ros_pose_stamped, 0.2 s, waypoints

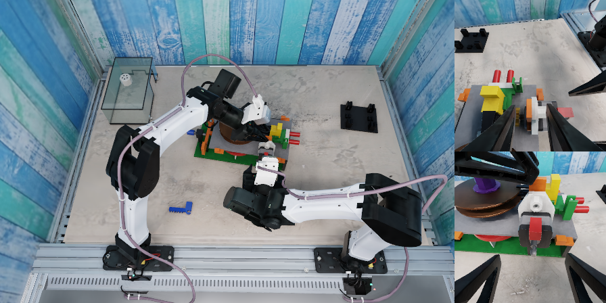R 233 -57 124, 92 -9 -38, -10 -100 -1, 68. L 317 -59 186, -15 -83 -53, -99 16 2, 31. Camera -177 29 949, 49 2 -87, 2 -100 -2
right_pose: {position: {x: 0.2334, y: -0.0575, z: 0.1244}, orientation: {x: 0.830, y: -0.043, z: 0.555, w: 0.023}}
right_gripper: {position: 0.0680}
left_pose: {position: {x: 0.3169, y: -0.0590, z: 0.1862}, orientation: {x: 0.569, y: -0.665, z: 0.306, w: 0.374}}
left_gripper: {position: 0.0311}

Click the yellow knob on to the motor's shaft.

right_pose: {position: {x: 0.2309, y: -0.0632, z: 0.1320}, orientation: {x: 0.827, y: -0.043, z: 0.560, w: 0.031}}
right_gripper: {position: 0.0683}
left_pose: {position: {x: 0.3167, y: -0.0589, z: 0.1861}, orientation: {x: 0.571, y: -0.663, z: 0.310, w: 0.372}}
left_gripper: {position: 0.0320}
